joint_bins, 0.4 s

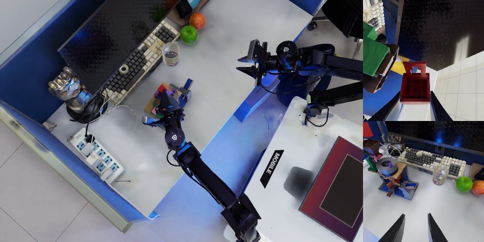R joints 17 58 57 -24 0 0, 340 -204 285, 85 26 -46, 29 -96 -1, 28. L joints -22 108 78 31 28 -116, 508 29 296, 67 -75 -1, 35 31 88, 34. Camera 269 337 1332, 14 -23 -96, -86 -50 0

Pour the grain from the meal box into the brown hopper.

128 128 128 128 128 128 79 128 128 128 128 128 128 58
